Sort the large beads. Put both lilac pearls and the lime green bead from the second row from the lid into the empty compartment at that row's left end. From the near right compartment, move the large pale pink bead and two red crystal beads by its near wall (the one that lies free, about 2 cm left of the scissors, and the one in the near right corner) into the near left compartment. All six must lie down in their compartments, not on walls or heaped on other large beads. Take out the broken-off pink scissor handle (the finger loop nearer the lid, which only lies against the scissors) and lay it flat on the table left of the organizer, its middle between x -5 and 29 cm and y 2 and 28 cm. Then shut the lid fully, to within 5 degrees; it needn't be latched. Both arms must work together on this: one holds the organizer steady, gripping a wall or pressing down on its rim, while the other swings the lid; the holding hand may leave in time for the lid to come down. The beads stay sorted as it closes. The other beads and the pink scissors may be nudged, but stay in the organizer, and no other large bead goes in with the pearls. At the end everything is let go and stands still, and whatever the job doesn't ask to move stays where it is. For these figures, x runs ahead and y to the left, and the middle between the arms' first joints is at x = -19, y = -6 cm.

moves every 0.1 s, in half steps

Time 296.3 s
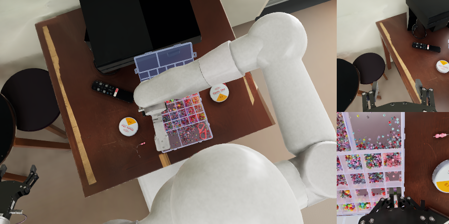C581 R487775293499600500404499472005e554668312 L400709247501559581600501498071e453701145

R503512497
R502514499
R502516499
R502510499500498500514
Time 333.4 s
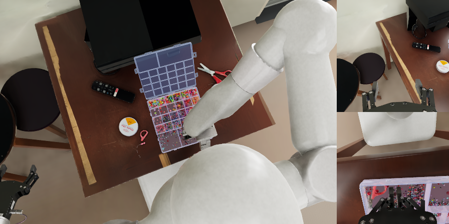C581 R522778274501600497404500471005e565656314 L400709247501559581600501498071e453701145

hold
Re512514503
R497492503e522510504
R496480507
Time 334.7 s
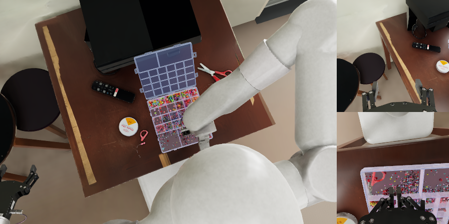C581 R521771276500600497404500472005e571656315 L400709247501559581600501498071e453701145

R480500498e482506499
R432504490504500499496e435518495
R393504473508498502496e396530486
R406502460e411528482
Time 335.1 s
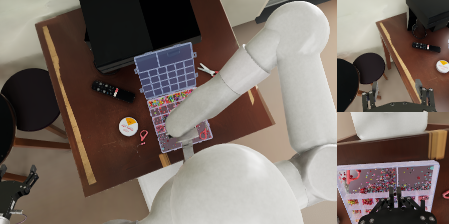C581 R507772273500600500404500472005e560659314 L400709247501559581600501498071e453701145

R456502472e455514489
R488502492
hold
hold
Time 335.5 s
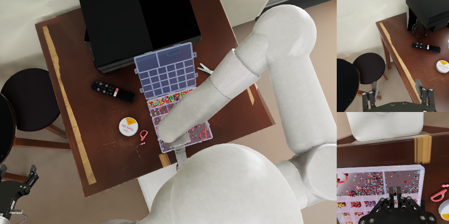C581 R503772271500600500404500471005e555661313 L400709247501559581600501498071e453701145

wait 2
R500512500
R500522500
R502526499
R502524499
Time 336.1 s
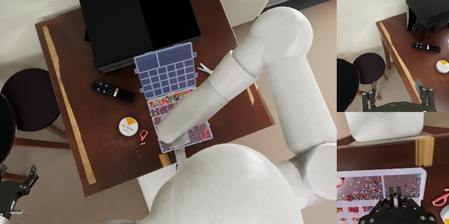C581 R503776271499600500404499471005e555663312 L400709247501559581600501498071e453701145

R502516501e510528503
R502510501e513528504
R501510496
R500506500500502500514
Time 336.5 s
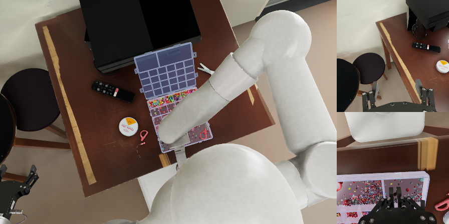C581 R503778271500600500404500471006e556667313 L400709247501559581600501498071e453701145

R499502502500502500506
hold
hold
hold
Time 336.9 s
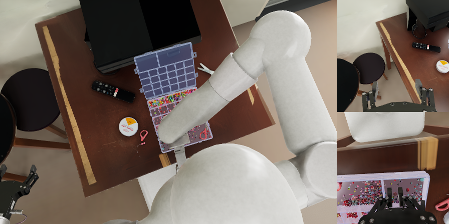C581 R503778271500600500404500472011e556667313 L400709247501559581600501498071e453701145

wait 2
R500490500
R500480500
R500472500
R499470502
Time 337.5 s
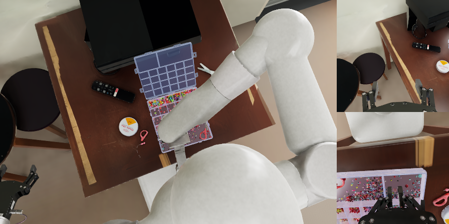C581 R503774271500600500404500472011e557665313 L400709247501559581600501498071e453701145

R499470502500500500524e513490504
R499470502500500500524e513490504
R500480500500500500515
R500492500
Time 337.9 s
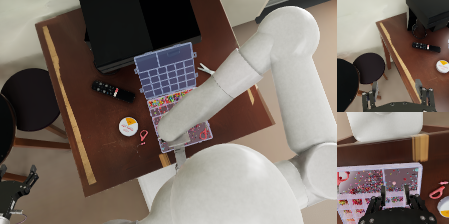C581 R503770271500600500404500473033e559663314 L400709247501559581600501498071e453701145

hold
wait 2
R516500509e513494504
R554504530e549482510
R594506549501498498500e588472513
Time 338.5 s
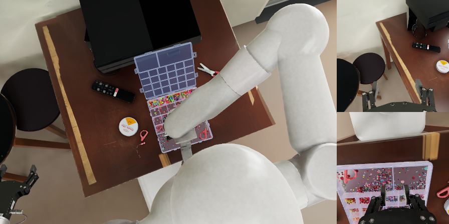C581 R510770275500600500404500471033e565661314 L400709247501559581600501498071e453701145

R614502544499500498500e608466509
R603496526494504498500e602470501
R569494512494504500500e572480496
R527498506e532492497
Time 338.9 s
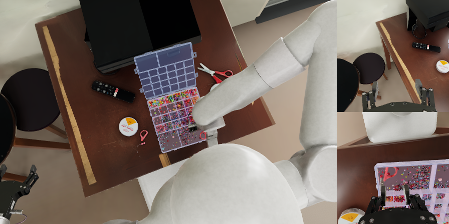C581 R527770279500600496404499472033e582656315 L400709247501559581600501498071e453701145

R508500502
hold
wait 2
R503504488500496500500
R507508477500494500500
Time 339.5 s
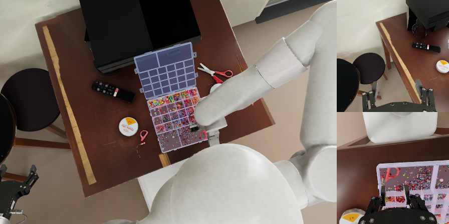C581 R527770278500600497404499471033e582657315 L400709247501559581600501498071e453701145

R509510469501492498500
R509512469501492498500e499530502
R506518479e508538502
R503526484
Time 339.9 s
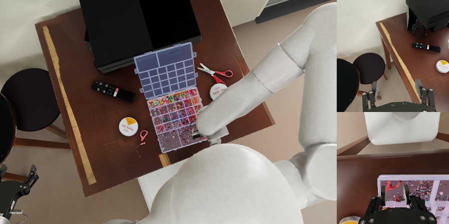C581 R529773274501600497406500467033e581661315 L400709247501559581600501498071e453701145

R506522495498506499500
R508516500498510499500
R506514502500508500500e521526498
R504514501e518530497
